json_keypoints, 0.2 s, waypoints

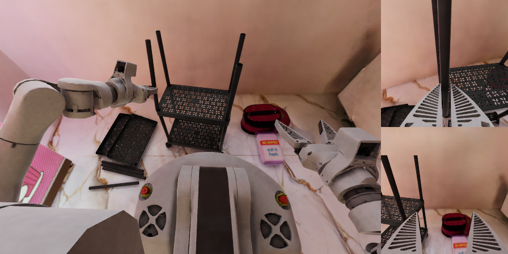R 339 -263 538, 94 -1 -35, 0 -100 2, 119. L 535 255 504, 76 -22 -61, -29 -96 -1, 17. Base. Head 5 56. Camera 39 32 950, 56 9 -82, 7 -100 -6
{"right": {"points": [227.0, -262.3, 580.8, 339.2, -193.7, 537.0, 339.5, -332.2, 539.9]}, "left": {"points": [443.3, 281.0, 577.4, 529.3, 236.8, 504.0, 540.0, 272.4, 504.5]}, "base": [0.0, 0.0, 0.000], "head": [0.096, 0.969]}

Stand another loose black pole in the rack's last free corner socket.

{"right": {"points": [227.1, -262.3, 580.9, 339.2, -193.6, 537.1, 339.5, -332.2, 540.0]}, "left": {"points": [441.7, 281.3, 567.7, 530.1, 245.3, 494.3, 535.9, 264.4, 494.6]}, "base": [-0.1, -0.1, 0.001], "head": [0.096, 0.965]}
